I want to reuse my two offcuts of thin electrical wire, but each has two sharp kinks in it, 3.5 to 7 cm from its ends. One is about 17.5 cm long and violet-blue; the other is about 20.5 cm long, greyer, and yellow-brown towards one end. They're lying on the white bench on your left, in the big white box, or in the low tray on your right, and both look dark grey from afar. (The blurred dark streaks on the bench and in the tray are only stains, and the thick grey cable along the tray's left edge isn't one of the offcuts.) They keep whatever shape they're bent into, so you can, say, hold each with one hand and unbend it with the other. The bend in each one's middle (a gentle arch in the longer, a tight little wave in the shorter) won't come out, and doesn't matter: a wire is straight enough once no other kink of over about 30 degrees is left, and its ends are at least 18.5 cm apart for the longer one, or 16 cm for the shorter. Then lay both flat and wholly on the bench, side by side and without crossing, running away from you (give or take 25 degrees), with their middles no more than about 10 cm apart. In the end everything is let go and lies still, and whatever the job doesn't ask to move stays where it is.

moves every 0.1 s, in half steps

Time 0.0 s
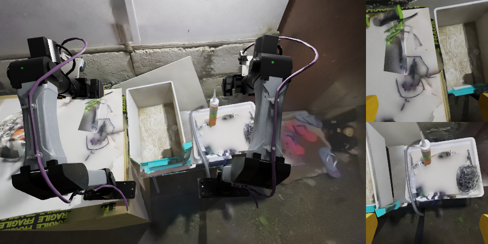C561 R555637356499589545600499504093 L420635352501588548600497503093

L492512499494498499460
L487524496488496500460
L469554491472490497469
L452582484456484494490
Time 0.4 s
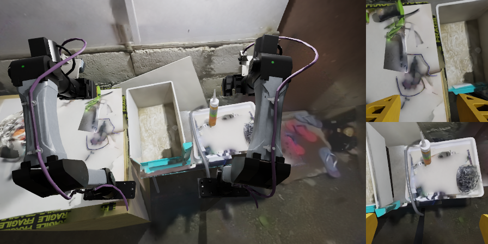C561 R555637356499589545600499504093 L417638353501590543600496506048

L434618472439480491494
L424638460427478489500
L421650450423480487500
L422650444423482485500
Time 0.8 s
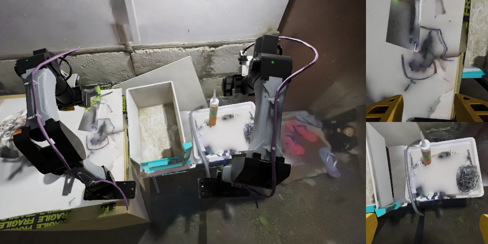C561 R555637356499589545600499504093 L404660351504599511597494522045

L429648443432486484500
L435648444438488483500
L451646453454492486500
L461646465467496490500
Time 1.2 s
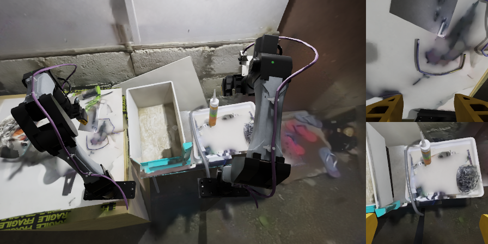C561 R555637356499589545600499504093 L395683345513598484594493533045

L479616478481500495500
L488586490490504498500
L493552495
L495532493
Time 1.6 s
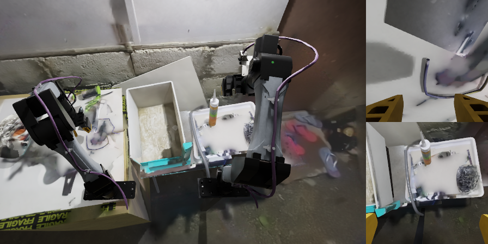C561 R555637356499589545600499504093 L392699343514597478594494535045

L500518488494504499500
L503512484492504497500
L505508481490504496500
L506506479489504494500
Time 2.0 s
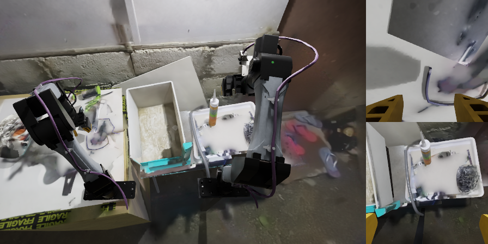C561 R555637356499589545600499504093 L391700345512597481594495534045

L508504477489502494500
L508504477489502494500
L508504477489502494500
L508502479489502494500
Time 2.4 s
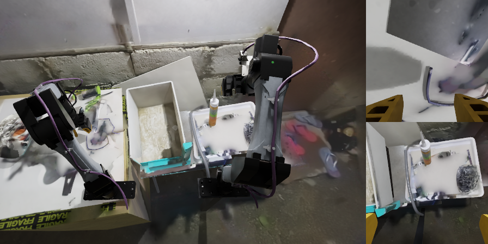C561 R555637356499589545600499504093 L391701344513597479594495533045

L507498481491502494500
L506496487494500497500
L503496492
L502498498
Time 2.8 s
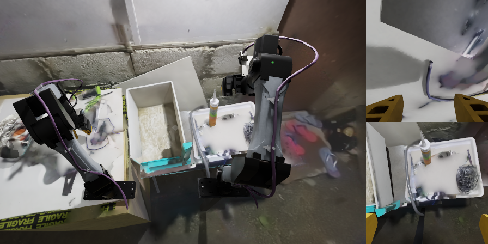C561 R555637356499589545600499504093 L392701342515596476594494533045

hold
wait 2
L500504502
L500508502502502500500
L502518502
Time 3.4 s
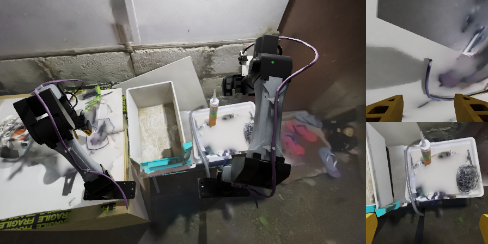C561 R555637356499589545600499504093 L393702341515596475594494533045

L500528502
L499534504
L497536508506504503500
L494532511506504503500
